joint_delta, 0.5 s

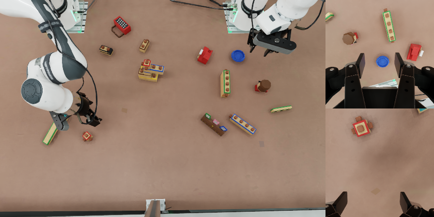R joints 11 27 9 -100 13 124 71, 595 -257 144, -12 22 -97, -87 -50 -1, 88. L joints -72 -35 48 -133 27 106 -18, 414 405 332, 0 0 -100, -35 -94 -1, 52. Camera 885 16 1050, -32 2 -95, 1 100 2

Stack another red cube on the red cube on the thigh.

R464618491680460393386499 L500500500500500500500499
